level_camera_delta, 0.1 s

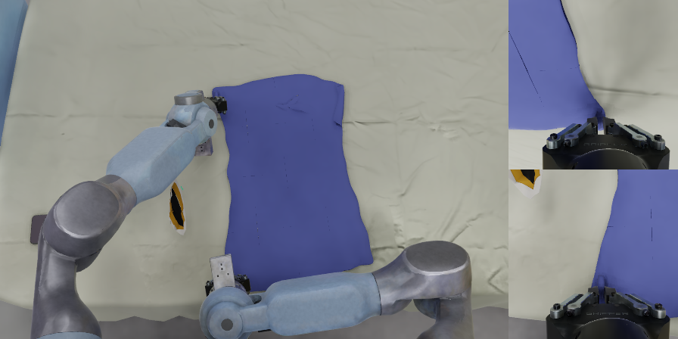R -60 1105 150, -5 94 34, 99 0 16, 10. L -103 1109 615, 9 78 62, -99 11 0, 10. Camera 1122, 0 94 35, 100 0 0

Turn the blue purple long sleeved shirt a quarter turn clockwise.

R499500500500500500490 L503500499500501499490
